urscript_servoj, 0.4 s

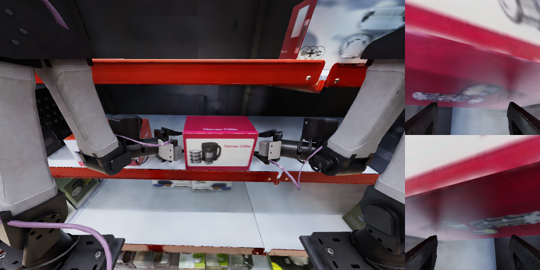R joints 4 105 12 73 -47 -86, 301 -165 408, 59 77 -23, 39 -1 92, 61. L joints -19 108 17 75 36 82, 306 100 412, 54 -81 -22, -37 1 -93, 59. Camera -94 29 691, 85 -1 -53, -1 -100 1
servoj([0.0769, 1.8253, 0.2015, 1.2727, -0.8163, -1.5091]) # right
rq_move(82) # right
servoj([-0.3297, 1.8885, 0.2926, 1.3170, 0.6355, 1.4268]) # left
rq_move(86) # left

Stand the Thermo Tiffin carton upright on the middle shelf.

servoj([0.0485, 1.7928, 0.1913, 1.2239, -0.8540, -1.5394]) # right
servoj([-0.3013, 1.8961, 0.2820, 1.3034, 0.6683, 1.4541]) # left
